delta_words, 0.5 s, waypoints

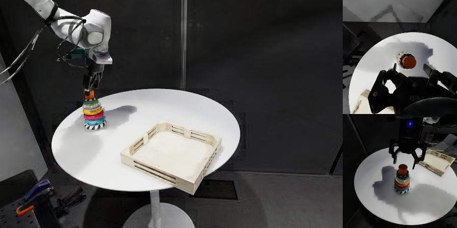R -372 347 862, -31 95 2, 8 0 100, 88. Camera 528, 0 48 88, 100 1 0

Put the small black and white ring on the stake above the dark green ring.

R right 89 up 23 near 9 tipaway 1 tipleft 13
